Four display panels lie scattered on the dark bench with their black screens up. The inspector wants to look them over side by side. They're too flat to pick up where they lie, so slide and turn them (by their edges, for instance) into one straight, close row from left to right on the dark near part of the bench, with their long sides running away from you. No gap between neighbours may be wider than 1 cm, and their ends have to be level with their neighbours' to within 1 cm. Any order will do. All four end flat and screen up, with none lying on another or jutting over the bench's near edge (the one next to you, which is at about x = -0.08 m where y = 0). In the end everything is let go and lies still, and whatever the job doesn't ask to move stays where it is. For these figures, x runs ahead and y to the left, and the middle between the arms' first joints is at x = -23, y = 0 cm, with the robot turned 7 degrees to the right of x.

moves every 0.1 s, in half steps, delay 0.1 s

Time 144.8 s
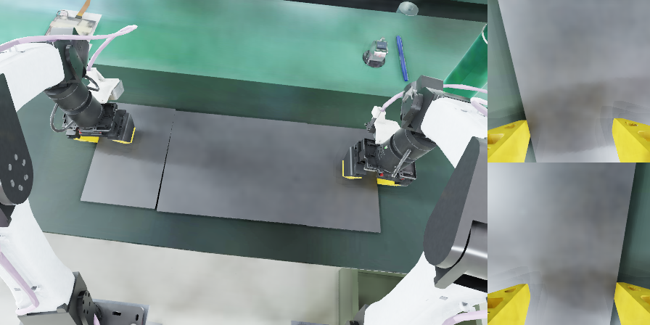C565 R568674324482598501598518489060 L437675344516599499598484489060

R500494500501502508500 L508494493495502488500
R500496498500502506500 L508494493495502492500
R500496498 L510494493495502492500
R500496498 L508494493495502492500
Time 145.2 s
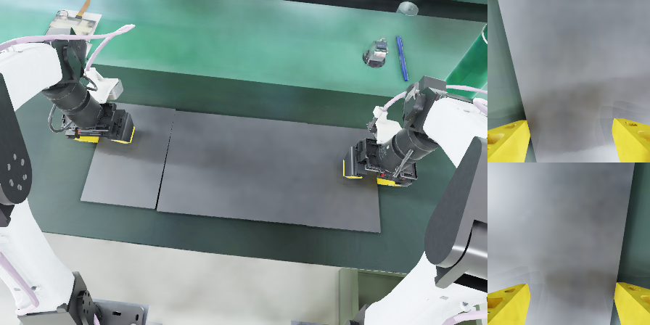C565 R568674324481598501597519488060 L437675344518598499598482489060

R500496498 L508494493495502492500
L508496493495500492500
L508496495496500494500
L508496495
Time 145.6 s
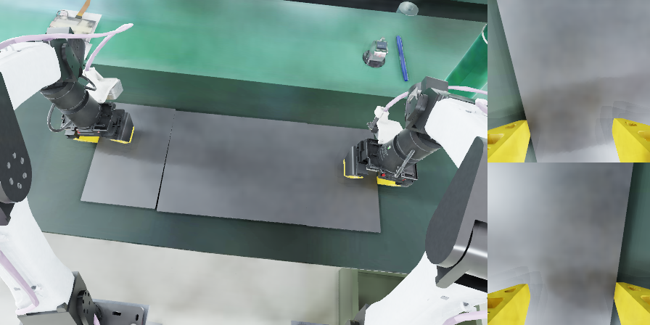C565 R568674324479598502597521488060 L437675344519598498597481488060

L506496496
L504496498
L504496498
L504498498
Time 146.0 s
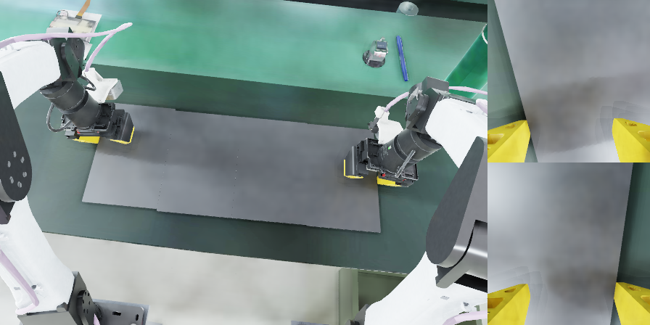C565 R568674324479598502597522488060 L437675343520598497597479489060

hold
hold
hold
R524496504 L476496508
R549496507504500498500 L453494515504500502500
